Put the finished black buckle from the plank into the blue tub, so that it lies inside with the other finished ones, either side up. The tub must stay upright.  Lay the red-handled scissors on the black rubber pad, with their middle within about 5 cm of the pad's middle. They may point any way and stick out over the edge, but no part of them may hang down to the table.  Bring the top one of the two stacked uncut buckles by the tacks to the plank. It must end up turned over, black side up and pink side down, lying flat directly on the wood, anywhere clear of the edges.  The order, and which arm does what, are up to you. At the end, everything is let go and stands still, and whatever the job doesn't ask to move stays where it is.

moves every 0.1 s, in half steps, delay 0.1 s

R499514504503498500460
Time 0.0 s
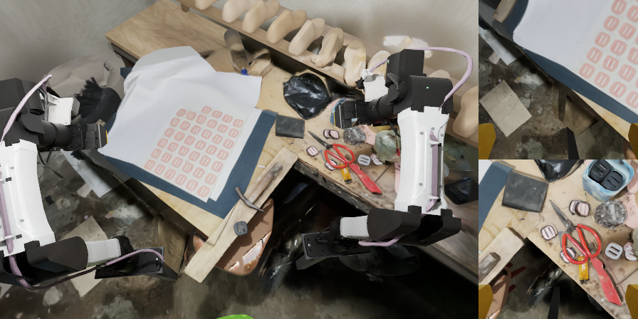C561 R583637361495588547600501509084 L392637347494587549600502507094

R499528509504494498460
R498554513507488498461
R497566515511482495479
R494552505510484497490
R494554505510482497500
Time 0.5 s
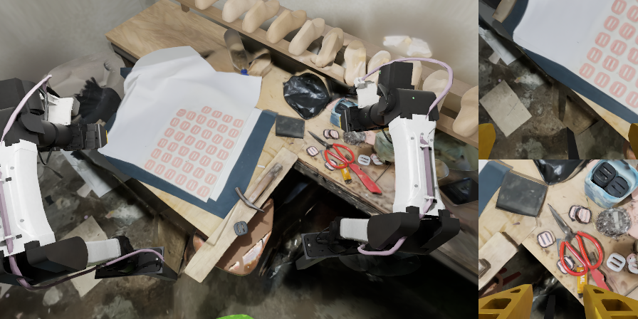C561 R583648364494587549599498515034 L392637347494587549600502507094

R495558514514482498500
R495568514512480497500
R493576512511478498500
R494576515512478497500
R492572514512478497500
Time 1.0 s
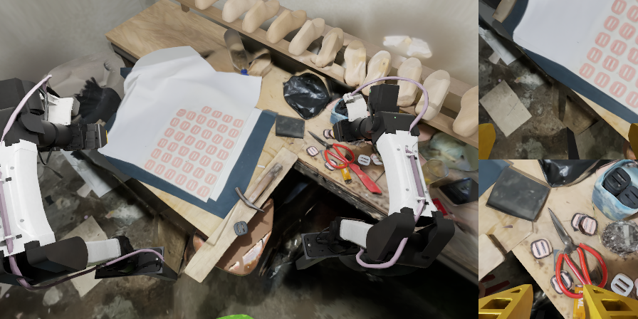C561 R583663369491582557597493525034 L392637347494587549600502507094

R491572513512478497500
R492574514512478497500
R493572512511478498500
R492576514511476498500
R491580516510476497500
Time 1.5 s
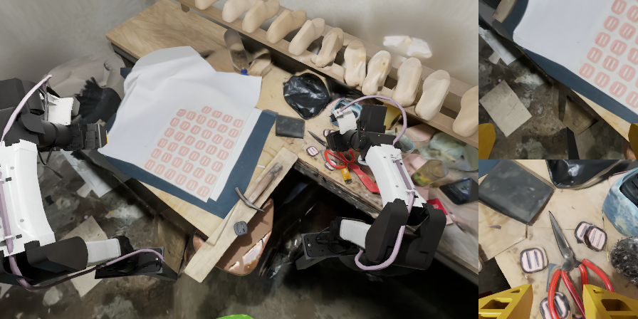C561 R582678374487575565593486535034 L392637347494587549600502507094

R489582512507478498500
R490558503503482500500
R492546504503484500500
R494538508506486499500
R494540508504488501500
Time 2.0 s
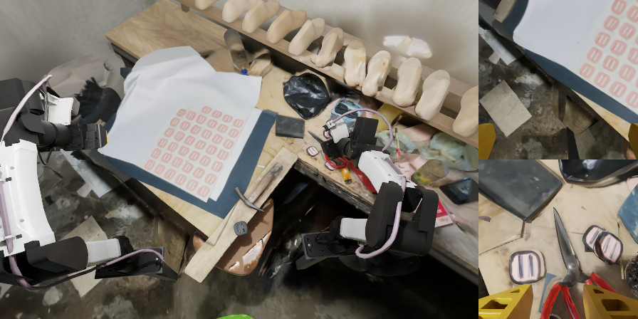C561 R581691377482572567588481543034 L392637347494587549600502507094

R494540501502490501500
R494530501503490502500
R496524499503492502500
R496522499502492501500
R494522501502492501500
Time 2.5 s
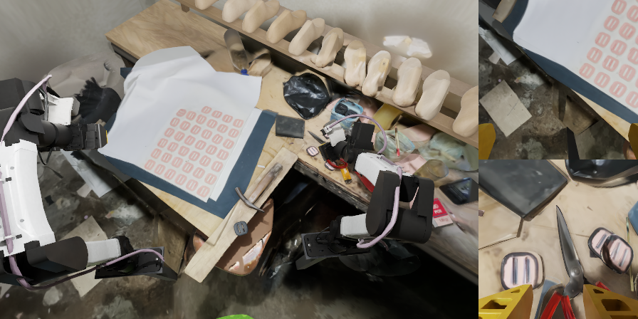C561 R581696378480571568586480546034 L392637347494587549600502507094

R496522502502492501500
R497520500502494501500
R497516498
R497508498
R497506498
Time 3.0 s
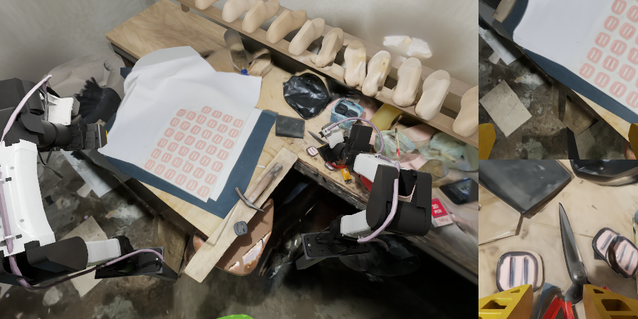C561 R581698379479570568585479548034 L392637347494587549600502507094

R497504498
R497504498
R497504498
R498504496
hold
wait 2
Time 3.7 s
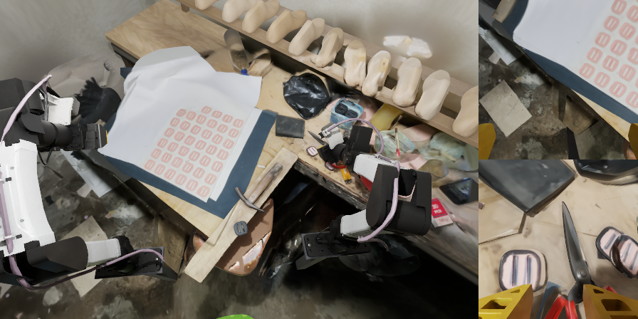C561 R581699378478570568585480549034 L392637347494587549600502507094

hold
R499506514500494500500
R499510529498490499500
R498514550497482498500
R498500570502480497500
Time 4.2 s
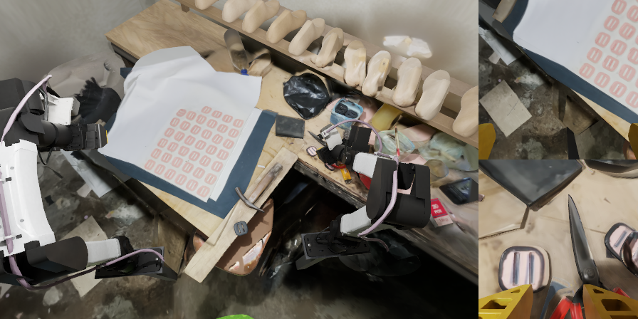C561 R580703382474573564582482554034 L392637347494587549600502507094

R498494570505478496500
R497492545504484498500
R497496535504488498500
R496498532504490498500
R498502533501490498500
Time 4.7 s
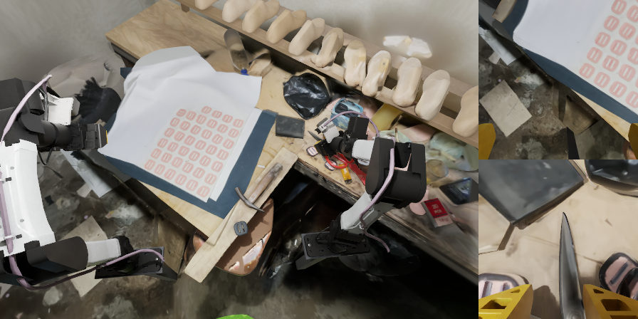C561 R580706389469573561577482561034 L392637347494587549600502507094

R499498532504492498500
R500496527506494499500
R499500522506496499500
R500500520
R501506516
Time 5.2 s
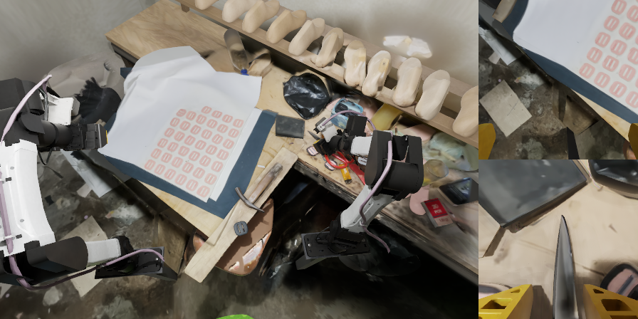C561 R579708392467572561575481563034 L392637347494587549600502507094

R502510511
R501510508
R502508504
R502508504
R502508504
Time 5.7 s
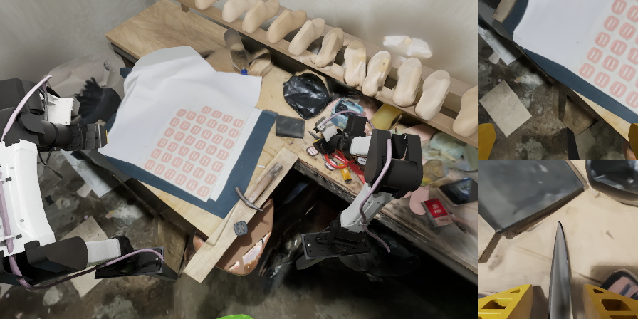C561 R579708393466571562575480563034 L392637347494587549600502507094

R502508504
R502508501
R503508500
R501506498
R501506498
R502506497
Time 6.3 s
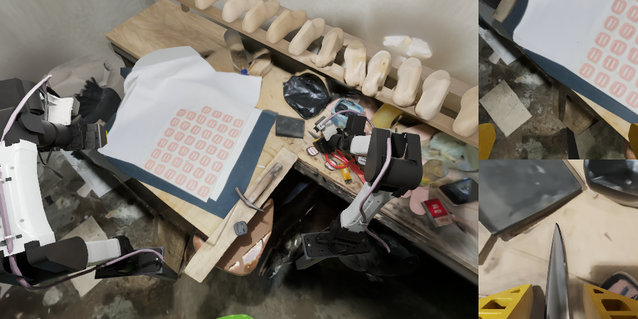C561 R579708393466571562575480563034 L392637347494587549600502507094

R502506497
R502504497
R502506497
R501504498
R501504498
R501504498
R502504497498500499465
R502504497498500499465
R500498500500500500483
R497498500500500500483
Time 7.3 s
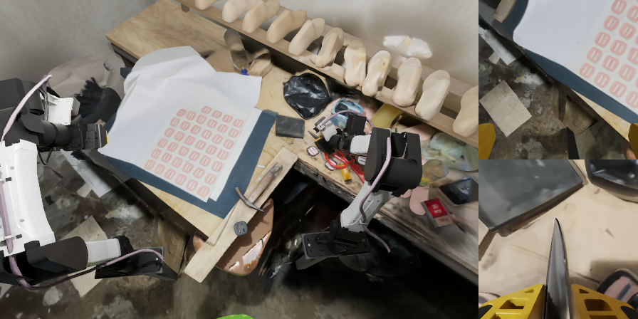C561 R580709393467572561575480563017 L392637347494587549600502507094

R497498500500500500483
R500482497
R498464493502502501490
R495444484506516505490
R491426476515530506490
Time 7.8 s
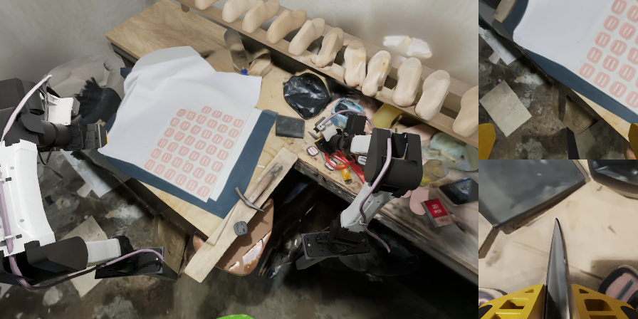C561 R580708389471575560577481561017 L392637347494587549600502507094

R478426489516528509490
R470426518519520509490
R462438542516512509490
R453448550514508508490
R443446567514504508490
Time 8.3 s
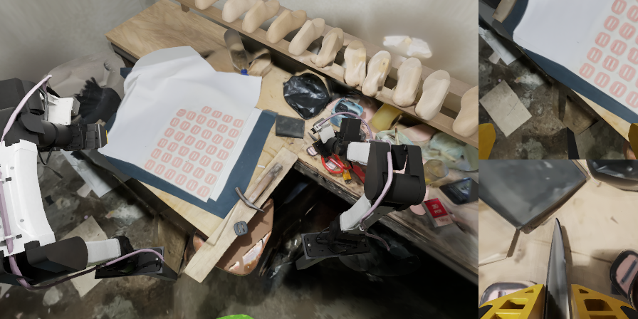C561 R574705388477575562582481554017 L392637347494587549600502507094

R434446583515504506490
R438448581515504506490
R435450579514504508490
R435450582514504508490
R427450586513504509490
